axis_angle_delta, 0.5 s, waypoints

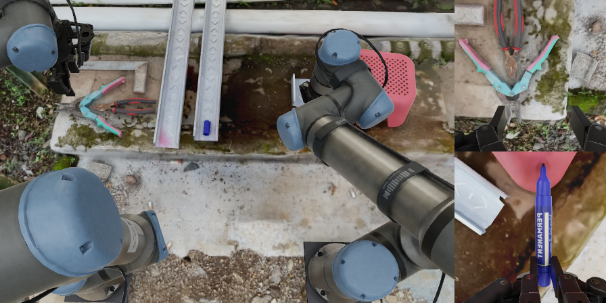R 416 -260 94, 4 -5 -100, -81 -59 0, 15. L 437 370 215, -7 6 -100, -100 -5 7, 66. Camera -34 -37 973, 36 2 -93, 2 -100 -1

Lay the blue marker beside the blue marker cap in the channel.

right position: 1.7 5.2 0.3; rotation: 0.00 -0.04 1.00 10.2; gripper: 0.0
left position: 0.0 0.0 0.0; rotation: -0.16 0.61 -0.77 0.1; gripper: 6.6
